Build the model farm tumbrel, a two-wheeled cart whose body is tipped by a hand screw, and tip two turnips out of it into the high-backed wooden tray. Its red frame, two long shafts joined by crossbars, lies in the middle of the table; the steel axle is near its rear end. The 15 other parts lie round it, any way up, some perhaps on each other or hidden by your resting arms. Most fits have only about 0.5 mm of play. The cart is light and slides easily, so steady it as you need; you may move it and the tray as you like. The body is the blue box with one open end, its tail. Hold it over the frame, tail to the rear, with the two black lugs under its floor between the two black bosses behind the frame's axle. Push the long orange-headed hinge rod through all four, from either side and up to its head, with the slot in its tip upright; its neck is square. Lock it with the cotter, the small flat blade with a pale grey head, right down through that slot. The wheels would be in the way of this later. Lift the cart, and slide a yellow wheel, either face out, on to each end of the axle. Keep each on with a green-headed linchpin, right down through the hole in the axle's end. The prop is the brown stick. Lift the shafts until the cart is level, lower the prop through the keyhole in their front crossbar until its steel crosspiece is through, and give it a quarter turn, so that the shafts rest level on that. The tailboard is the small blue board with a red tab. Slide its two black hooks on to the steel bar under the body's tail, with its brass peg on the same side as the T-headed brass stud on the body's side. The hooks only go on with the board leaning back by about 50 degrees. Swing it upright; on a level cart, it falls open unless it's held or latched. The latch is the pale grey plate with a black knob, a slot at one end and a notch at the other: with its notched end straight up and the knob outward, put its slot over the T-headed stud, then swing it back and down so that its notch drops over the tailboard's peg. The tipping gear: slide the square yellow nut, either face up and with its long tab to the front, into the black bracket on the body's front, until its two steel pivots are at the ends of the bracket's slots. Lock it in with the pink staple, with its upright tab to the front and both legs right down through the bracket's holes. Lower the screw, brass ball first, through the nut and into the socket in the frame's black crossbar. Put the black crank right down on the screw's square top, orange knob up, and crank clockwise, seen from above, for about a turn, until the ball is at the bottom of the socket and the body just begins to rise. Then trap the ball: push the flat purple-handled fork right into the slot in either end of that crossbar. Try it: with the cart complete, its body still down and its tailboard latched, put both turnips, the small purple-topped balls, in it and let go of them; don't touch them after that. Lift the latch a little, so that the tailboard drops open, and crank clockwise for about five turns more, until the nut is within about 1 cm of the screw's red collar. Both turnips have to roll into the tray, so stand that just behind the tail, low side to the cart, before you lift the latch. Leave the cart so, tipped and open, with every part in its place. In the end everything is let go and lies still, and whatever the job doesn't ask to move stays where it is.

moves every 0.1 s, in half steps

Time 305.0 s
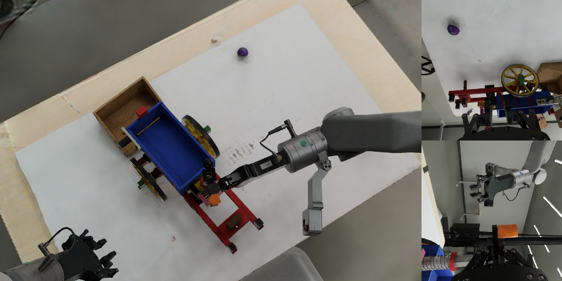C572 R507702292408498461505400492007e632658302 L463716270539586533436500577021e428629176

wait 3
R499502497
R499504497499498497494
R499506497
R499506502
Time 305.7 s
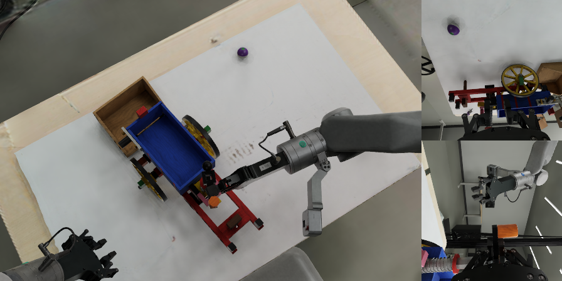C572 R507703291408499460504400493007e632658302 L463716270539586533436500577021e428629176

R499506502
R500506500
R498508499
R499508502
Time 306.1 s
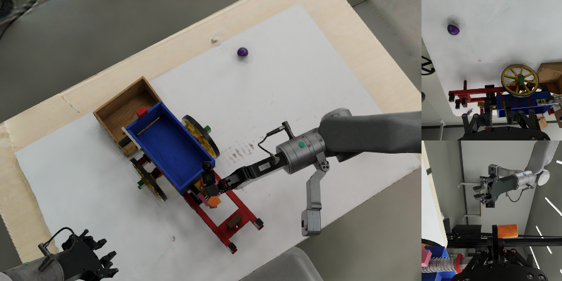C572 R507704292408499460504400493007e631658302 L463716270539586533436500577021e428629176

R499508502
R500510500
R500510500
R500510500
